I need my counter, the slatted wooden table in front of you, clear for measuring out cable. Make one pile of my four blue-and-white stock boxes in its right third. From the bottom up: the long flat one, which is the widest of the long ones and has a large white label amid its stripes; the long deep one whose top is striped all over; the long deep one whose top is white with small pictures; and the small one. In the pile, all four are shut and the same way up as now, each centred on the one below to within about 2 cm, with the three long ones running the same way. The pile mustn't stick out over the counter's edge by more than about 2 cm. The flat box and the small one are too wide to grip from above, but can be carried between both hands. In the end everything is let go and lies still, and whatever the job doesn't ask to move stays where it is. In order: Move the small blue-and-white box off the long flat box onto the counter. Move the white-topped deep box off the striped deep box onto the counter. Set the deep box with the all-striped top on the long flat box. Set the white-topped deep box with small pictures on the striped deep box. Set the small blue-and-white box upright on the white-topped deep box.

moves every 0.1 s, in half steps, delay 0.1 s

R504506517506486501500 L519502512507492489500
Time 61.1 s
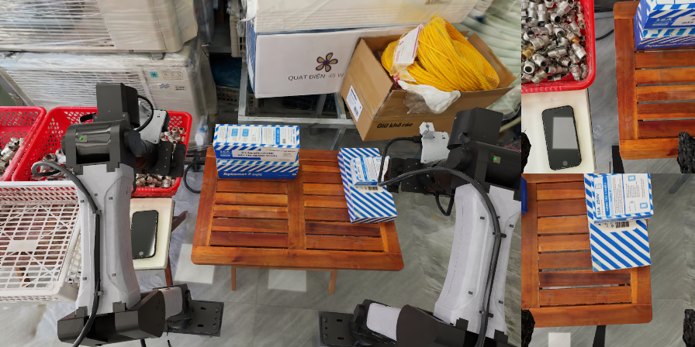C558 R586641335502589546600502492094 L449636343500589545600504493094

R508512535514474499500 L538504522512484477500
R522528555520460500500 L573512536518478464500
R529538569526448501500 L602510547527476453500
R542546579532440499500 L629514554530476441500
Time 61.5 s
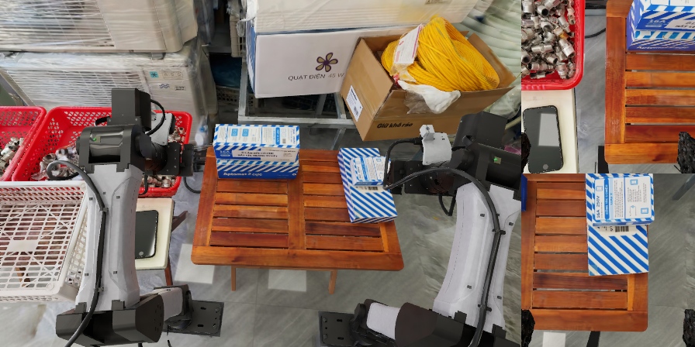C558 R590645338498588548600502501094 L455642345505589544600496499094

R545550583536436500500 L644516560533474431500
R547554583538432500486 L654516563534474427500
R547556585540430500486 L658512565534474423500
R549556590544428499474 L656508569534474423490
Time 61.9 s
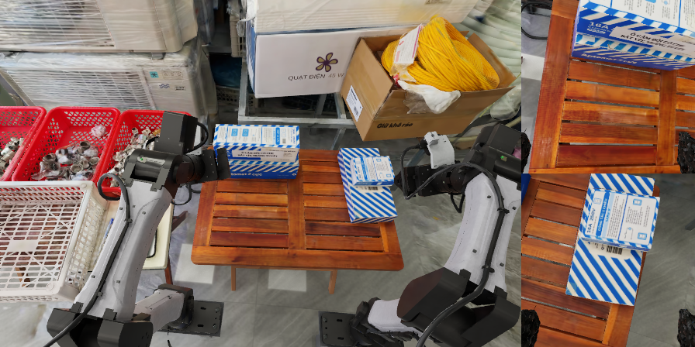C558 R601659349481582554596503528081 L479655350525582552594467507094

R551554592547426497481 L653504573534474423490
R547566589544424501472 L653502573534476423489
R545572587544424505481 L655502573535476421494
R539568583542430506472 L654502569535478421491
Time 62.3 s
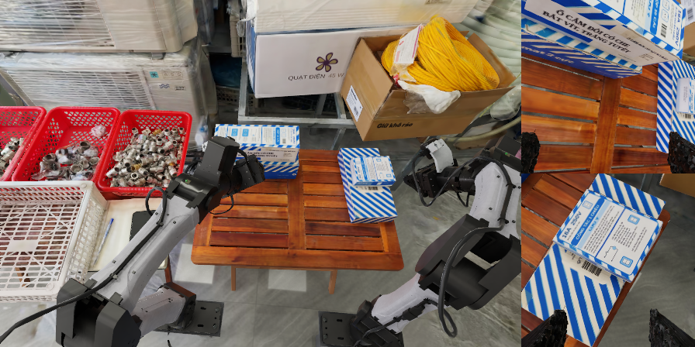C558 R611676362461575554582502557044 L503666355543568559579440511080

R531566572537436510481 L652496564535478419494
R520554558531446511474 L648486562535480417491
R511546547525454515483 L646480560535480415494
R498536534518464516483 L646472562535482413494
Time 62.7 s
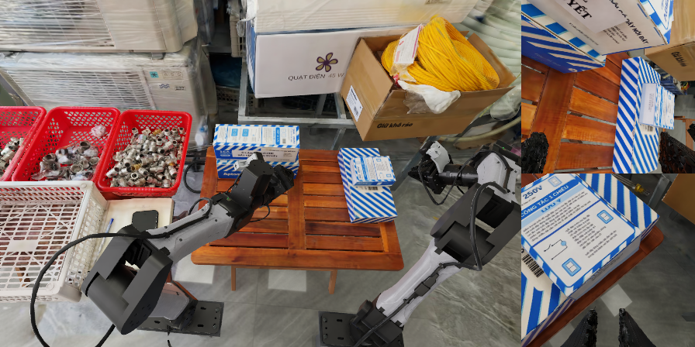C558 R619690375447568550563492577008 L525680360556551566558420513069

R491528525514470516492 L648464560536484411500
R480520516510476517500 L645474558531486415500
R474516515510478517500 L645476558529486417500
R464514512508482517500 L635476555528488425500
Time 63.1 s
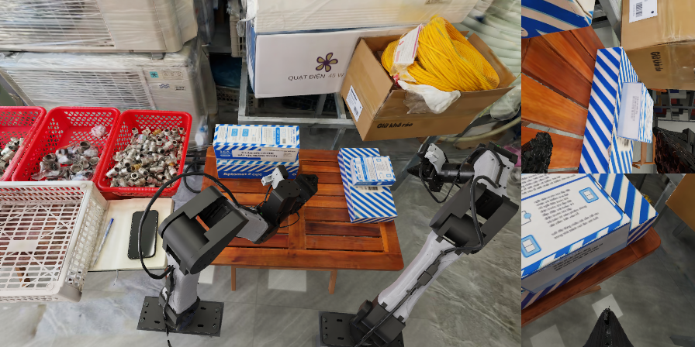C558 R622696380442566548554487583000 L544692365563534570538408512067

R461516510506482517500 L624486547523490434500
R457510505504486519500 L590484540517494452500
R459504504502490516500 L563482535514496465500
R464496496500494518500 L532470523513496475500
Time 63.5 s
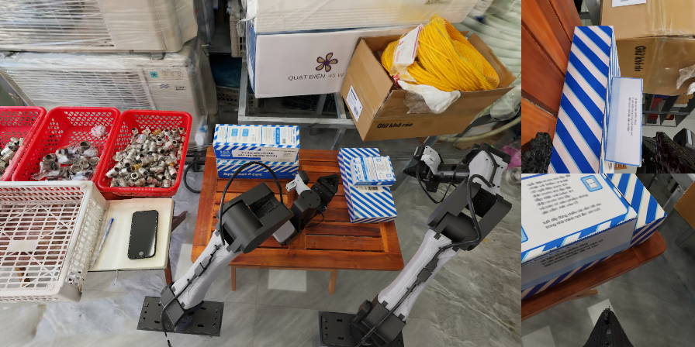C558 R620700382439564546548484586000 L562700372566516573516402507067

R470494495498496518500 L518466516510498481500
R472494495498496518500 L511470507509498487500
R472494495498498518500 L510474505507498489500
R472494495498498518500 L510476505507498489500
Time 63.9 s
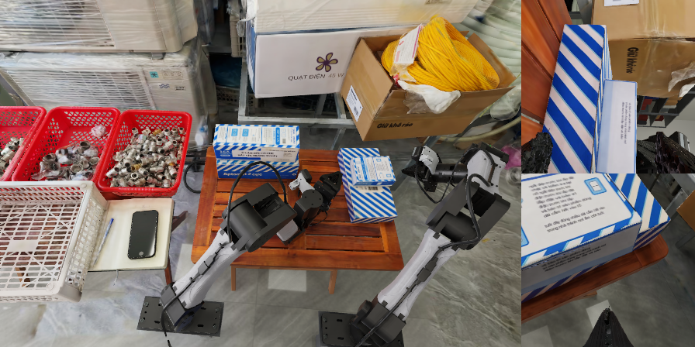C558 R619700383438564545546483587000 L564699373566512574512401506067

R472494495498498518500 L510476505507498489500
R475496493496498516500 L510480503507500491500
R479498494497498514500 L508488501505500494500
R486498497497500508500 L504496498
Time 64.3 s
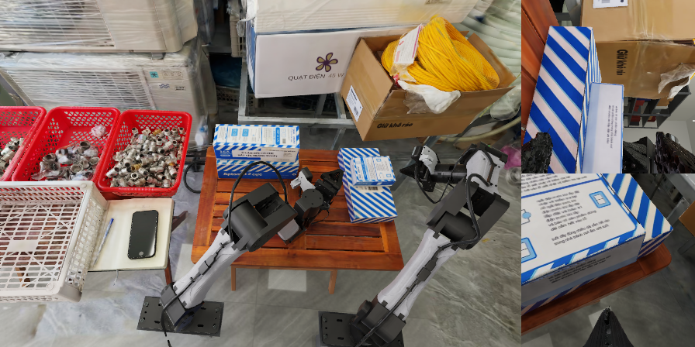C558 R617700382434560545547486587000 L565696374566507575507400503067

R494496497 L504500498
R500496500
hold
hold
